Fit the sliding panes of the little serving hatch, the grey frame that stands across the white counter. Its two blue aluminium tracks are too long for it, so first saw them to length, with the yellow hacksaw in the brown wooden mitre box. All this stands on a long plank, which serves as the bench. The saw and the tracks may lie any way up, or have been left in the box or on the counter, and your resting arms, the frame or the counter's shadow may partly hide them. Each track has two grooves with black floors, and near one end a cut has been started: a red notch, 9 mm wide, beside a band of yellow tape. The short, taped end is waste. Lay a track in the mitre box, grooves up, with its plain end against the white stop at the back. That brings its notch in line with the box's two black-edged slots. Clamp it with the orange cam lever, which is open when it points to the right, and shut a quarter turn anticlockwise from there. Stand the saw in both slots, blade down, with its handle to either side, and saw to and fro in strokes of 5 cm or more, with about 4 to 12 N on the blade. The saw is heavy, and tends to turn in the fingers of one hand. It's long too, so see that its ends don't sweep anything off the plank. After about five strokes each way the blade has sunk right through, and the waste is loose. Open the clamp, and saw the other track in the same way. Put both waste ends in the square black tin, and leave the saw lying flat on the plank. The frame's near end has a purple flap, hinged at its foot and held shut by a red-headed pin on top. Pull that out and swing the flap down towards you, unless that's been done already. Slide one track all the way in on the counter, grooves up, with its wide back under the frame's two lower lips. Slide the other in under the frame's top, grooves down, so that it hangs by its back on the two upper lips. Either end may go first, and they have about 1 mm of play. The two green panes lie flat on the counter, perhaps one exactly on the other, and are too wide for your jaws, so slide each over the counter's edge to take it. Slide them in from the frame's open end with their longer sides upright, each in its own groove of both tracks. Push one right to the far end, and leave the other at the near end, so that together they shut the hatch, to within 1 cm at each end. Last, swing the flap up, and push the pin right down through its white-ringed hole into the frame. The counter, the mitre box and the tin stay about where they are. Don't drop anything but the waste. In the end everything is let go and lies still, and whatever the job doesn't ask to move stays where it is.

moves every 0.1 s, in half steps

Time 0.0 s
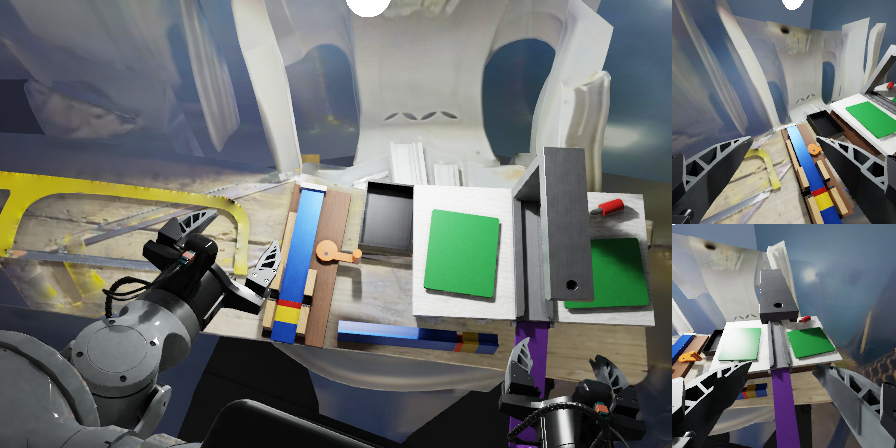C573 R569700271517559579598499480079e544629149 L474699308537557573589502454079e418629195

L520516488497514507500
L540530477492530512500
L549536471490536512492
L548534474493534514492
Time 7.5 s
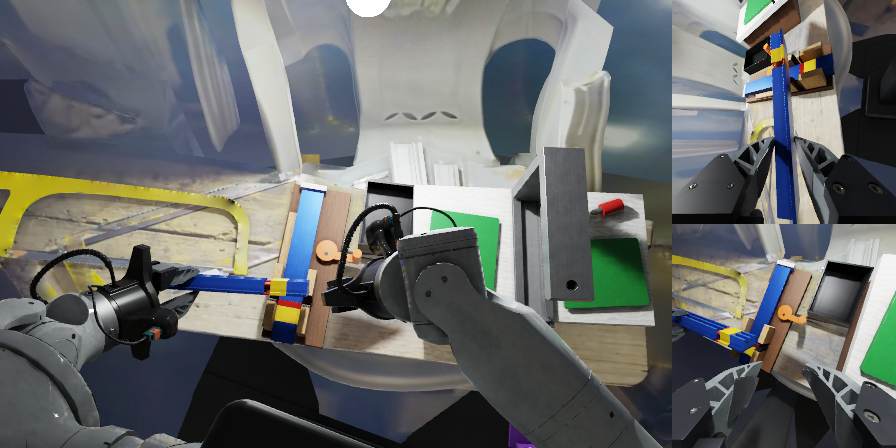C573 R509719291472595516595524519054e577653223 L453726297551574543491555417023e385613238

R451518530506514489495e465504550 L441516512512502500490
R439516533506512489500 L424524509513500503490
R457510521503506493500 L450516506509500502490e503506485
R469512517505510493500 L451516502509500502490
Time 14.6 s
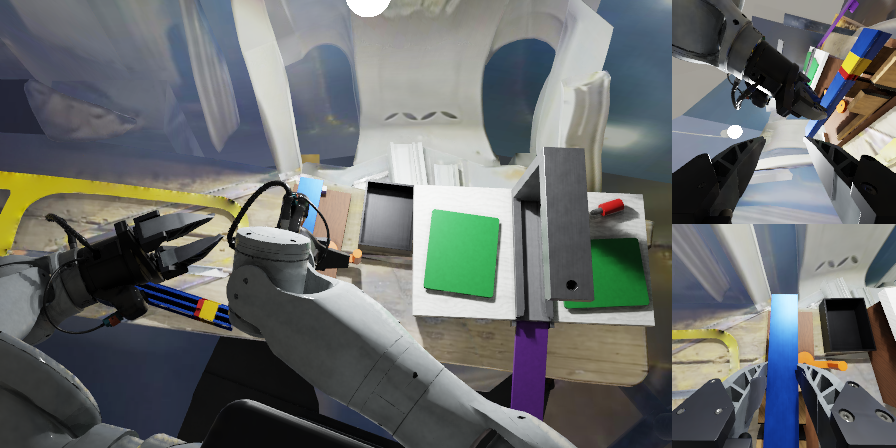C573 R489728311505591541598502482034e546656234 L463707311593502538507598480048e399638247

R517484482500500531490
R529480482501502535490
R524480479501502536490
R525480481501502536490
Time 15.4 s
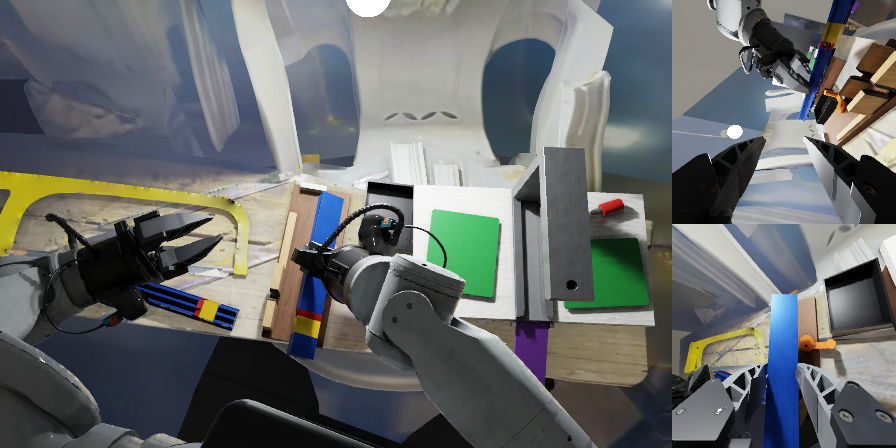C573 R497720303459581542583552481034e572656216 L463707311593501538507598480048e399638247

R527480480501502535490e540488447
R526482478499502535490
R526482476499502535490
R529482480501504535490
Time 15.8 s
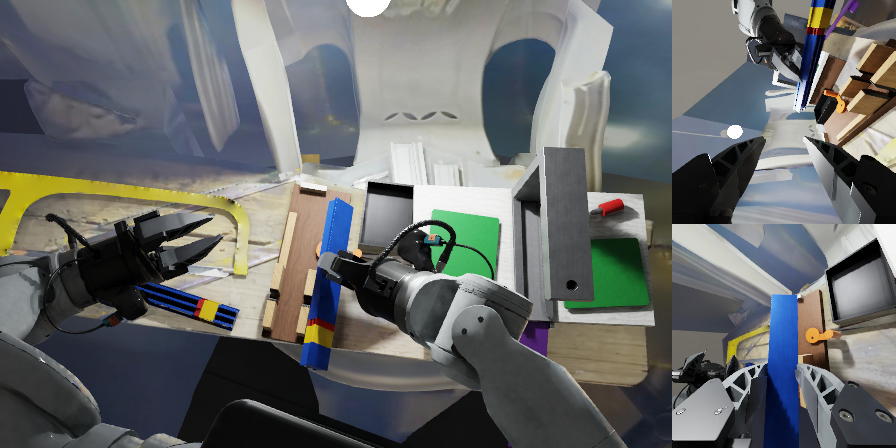C573 R500715299439566543565573481034e580653207 L463707311593501538507598480048e399638247

R526484478499502535490
R526490478498502529490 L528500488
R525490483499502525490 L557500478
R517492484499500523490 L560496475
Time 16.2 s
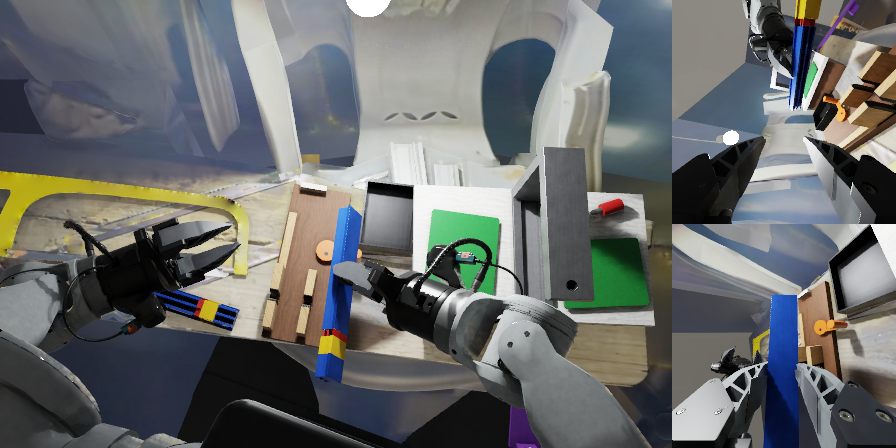C573 R504711295426551543548586480034e585650202 L470708308593502537506598480048e400639245

R518492486499502523490 L557496480
R520488486499502525490 L563498479
R520492486501502522490 L559496480
R520492488501502522490 L559496478
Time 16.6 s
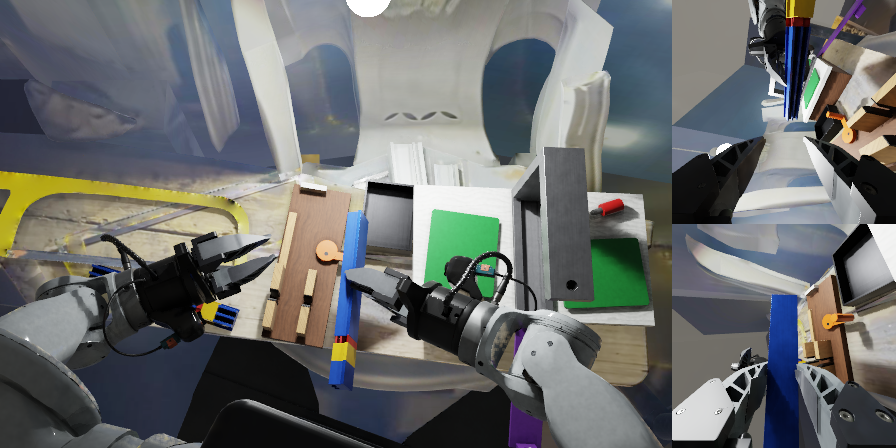C573 R507708293418537544531593480034e587648200 L482707304593502538506598480048e402640241

R517492484499500523490 L558498476
R518494486498502521490 L556496476
R511496494498502511490e494502493 L532498487
R509498494500500508490 L527498490
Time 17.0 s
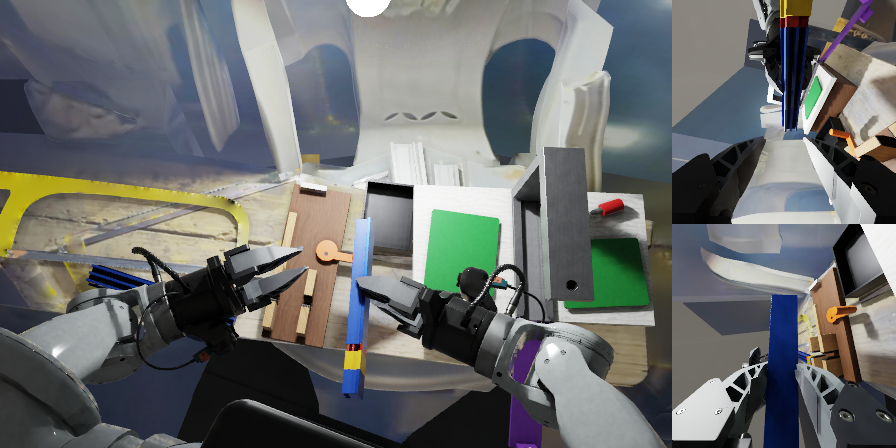C573 R510707290414527544519596480034e587648199 L492707301593501538507598480048e404642238

R505492495500500512490 L527500490
R507496493498502511490 L528498488
R505494495500502510490 L522500489
R505496495500500508490 L519500492
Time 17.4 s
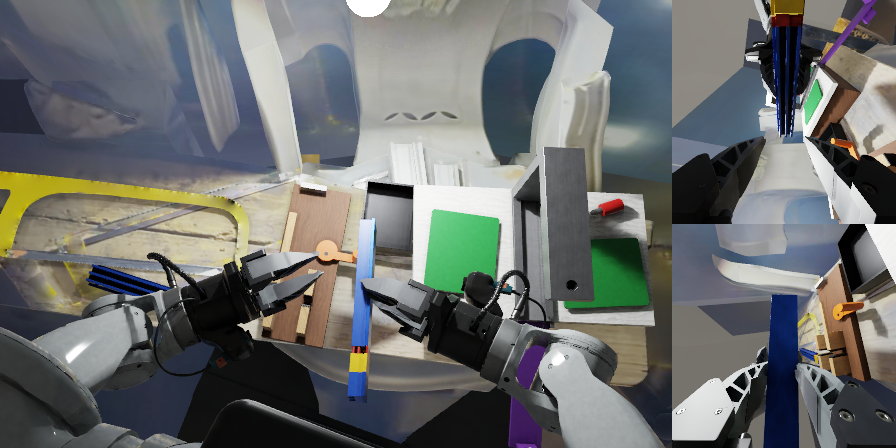C573 R511705289413520545512597479034e586648199 L497707299593501538507598480048e405643237

R503500495499500506490 L515500493
R502496498 L511500494
R500498498501498504490 L511500496
R499496496501498506490 L511502496
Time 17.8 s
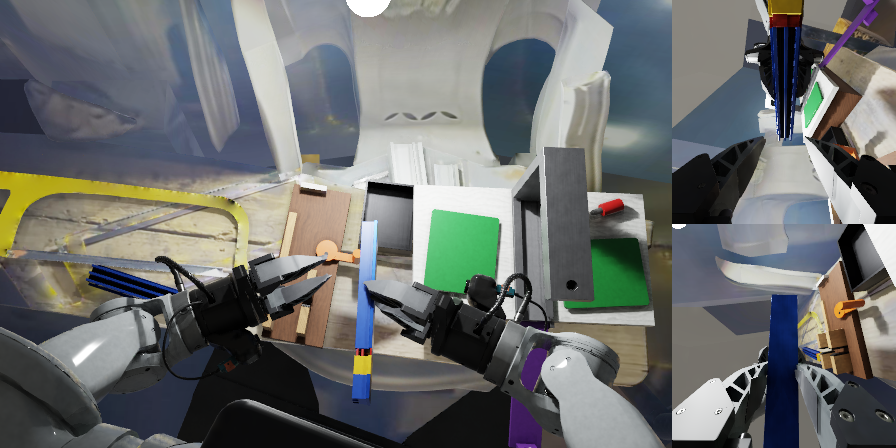C573 R512705289412517545508598480034e587648199 L499707298593501538507598480048e406644236

R502498498 L511500496
R500498498500500502490e510494508 L509500496
Re510494508 L506500499
hold
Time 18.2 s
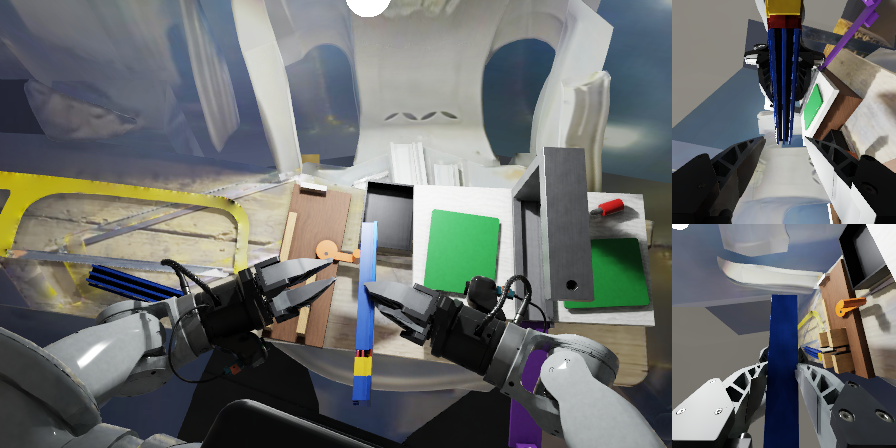C573 R512705288412516545507598480034e587648200 L501707297593501538507598480048e407645236

hold
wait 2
L518504507
L533506512500502502500
L535504513
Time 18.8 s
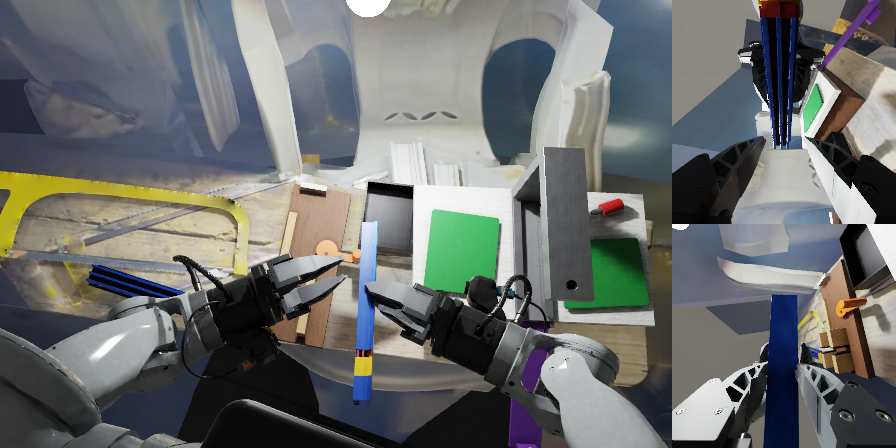C573 R512705288412516545507598480034e588648200 L505708299593502537506598480048e409646237

L529504512
L524504507
L518502507
L514500507
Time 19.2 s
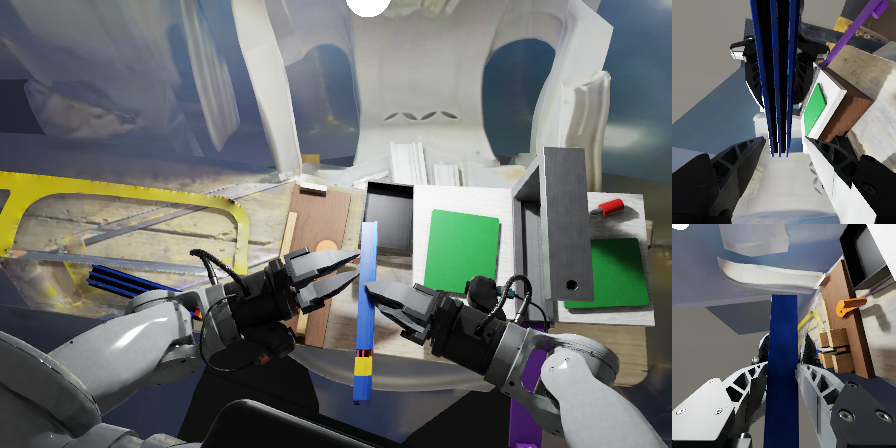C573 R512705288412516545507598480034e588648200 L510709300593502537506598480048e412649238

L511500506
L511500504
L511502504
L511502506
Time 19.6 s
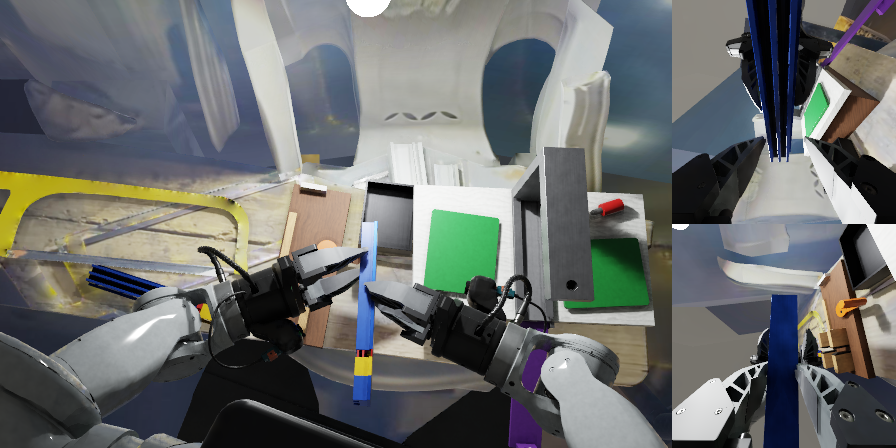C573 R512705288412516545507598480034e588648200 L512709301593502537506598480048e413650238

L507500505
L502500502500502500460
L500500500500502500460
L500502500500500500467
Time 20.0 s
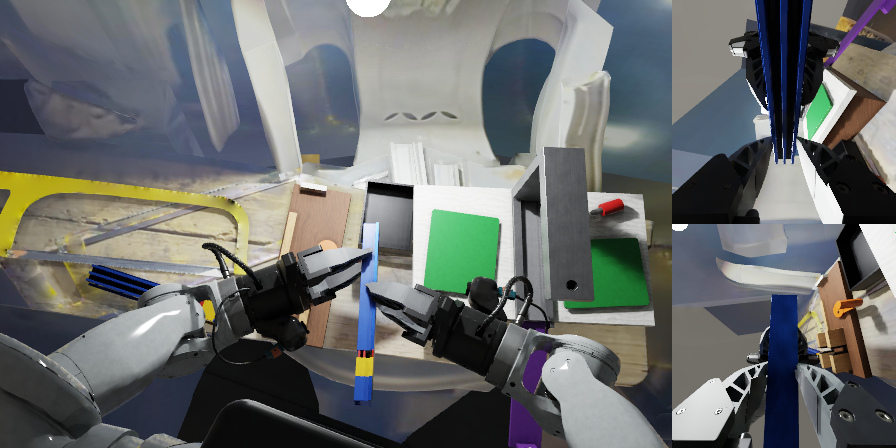C573 R512705288412516545508598479034e588647200 L513708302593501536507598480026e414650239

R498494500 L498506498498500502475
R498494500 L498506498498500502475
R498496500 L498506498498500502475
R496496501 L496506499
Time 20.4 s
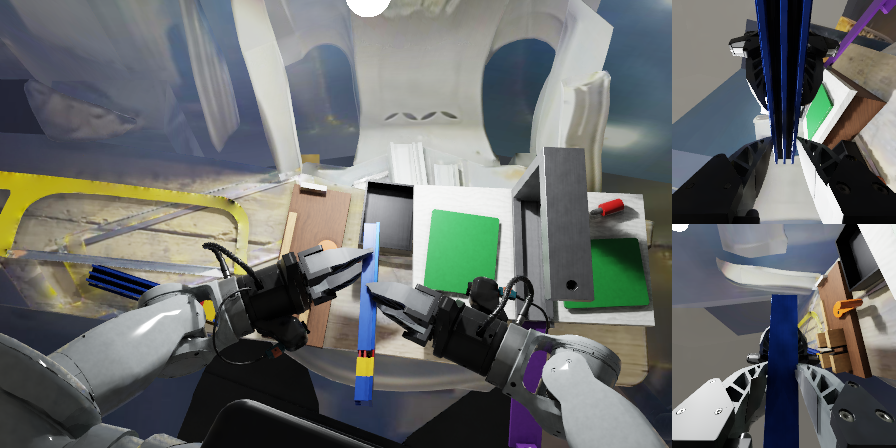C573 R512705288412516545508598479034e588647200 L513708302593501536506598480026e413650239

R496496501 L496506499
R496496501 L496506499
R496496501 L496506499
R496496501 L496506499
R496496501 L496506499
R498496500 L498506498
L498504498
L498504498
L498504498
L498504500
L498504500
L498504500
L500504500
L500504500
R498498500500500502519 L498504500
R498498500500500502519 L498504500
R500500500498500500516 L500504500
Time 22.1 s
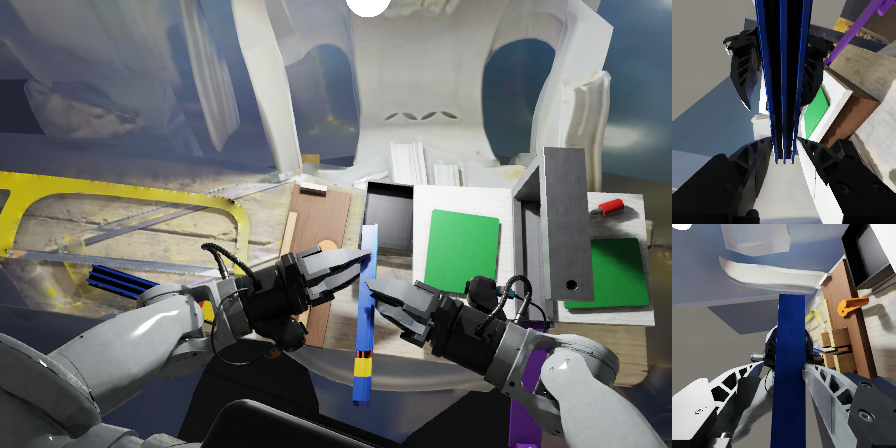C573 R511704288412515545506598480051e588648200 L513709302593503536505598479026e413650239

R502506500 L500500500
R502508500
R504508499
R504508499
R530504486
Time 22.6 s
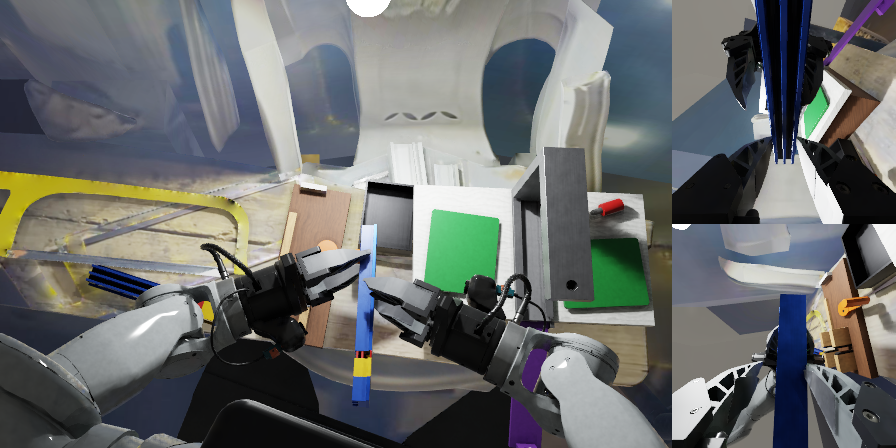C573 R512703288412515545506598480054e588647199 L513709301593502536506598479026e413650239

R557500472
R574500464
R552492485502496481493
R527490501505492464494 L503490504
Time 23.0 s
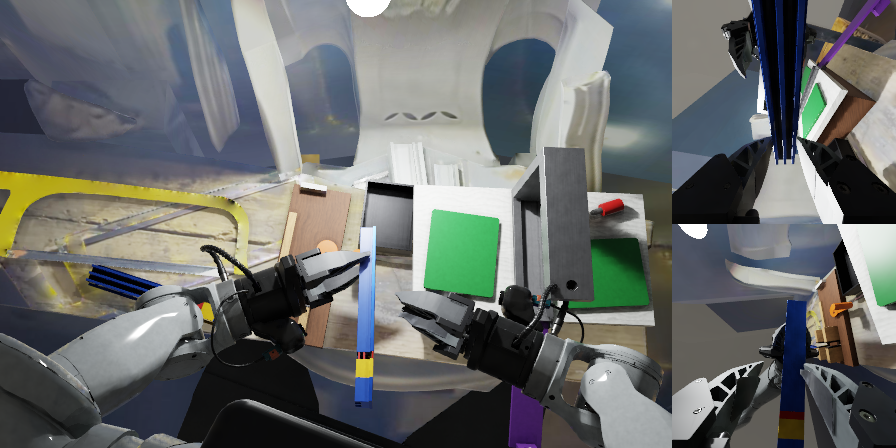C573 R521701283412521542514597481050e595641196 L512710301593503536505598479026e413649239

R515474515508490462492 L496500511505502513490
R519456531515490464494 L488512519510506531490
R527458541517492462491 L481510524511506534490
R500500500500500500494 L500500500500500500490
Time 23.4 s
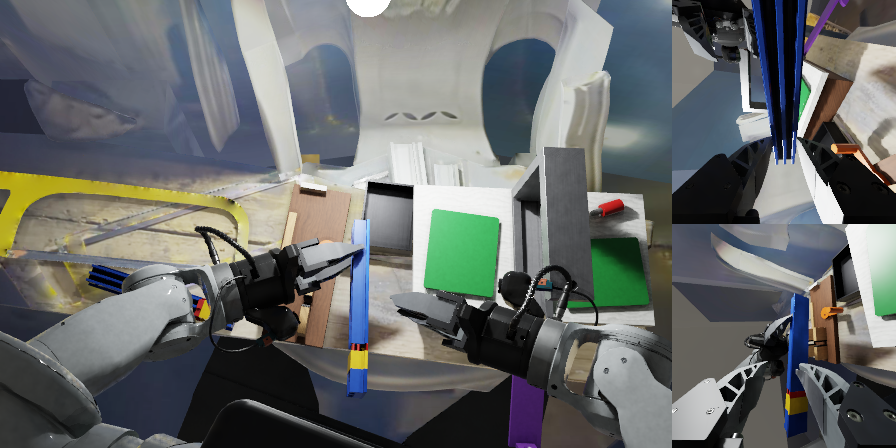C573 R520694285413530538528595488040e599637195 L510712305592517534488598484026e409647240

R500500500500500500500 L500500500500500500490
R507560476487498476500 L498512500500502510490
R516504509501500487500 L497494507
R512516500 L504496499
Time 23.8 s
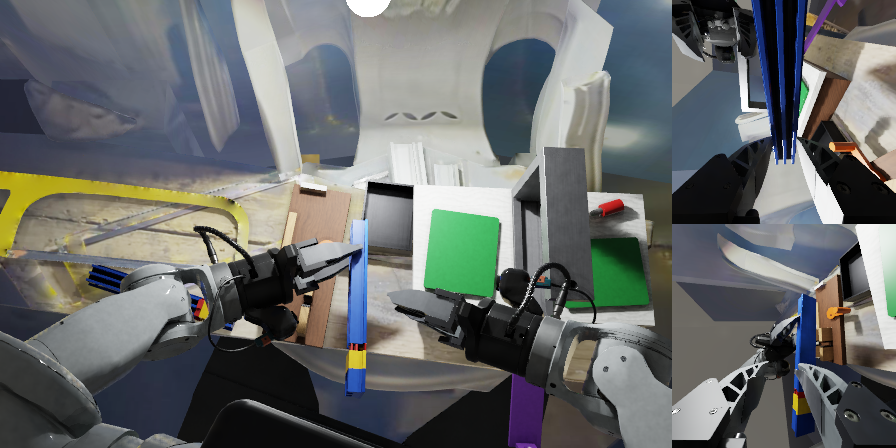C573 R519696284413534537531594486038e599637195 L509713305592520534485598484026e408646240

R510518498 L504496499
R510518498 L504496499
R498490498499500494462 L504496499
R485462499498500492462 L504496499
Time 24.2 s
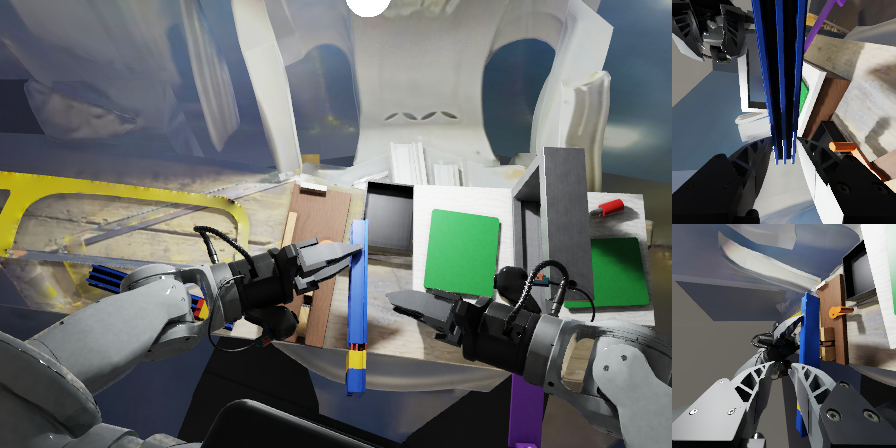C573 R517693284414535537532594486014e599636195 L509713305592520534485598484026e408646240

R492474500499500494477 L504496499
R512510508502496479500 L499496506504502507490
R526532517504494462500 L499494513505504515490
R528528527508492460500 L488500521508506527490
